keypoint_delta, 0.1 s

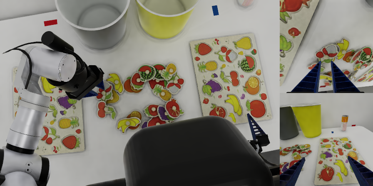R 257 978 136, -13 20 97, 99 3 13, 103. L -129 1065 238, 31 95 1, 75 -25 61, 26. Camera 1112, 0 98 21, 100 0 0

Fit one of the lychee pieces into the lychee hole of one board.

L506503514489506477496496480
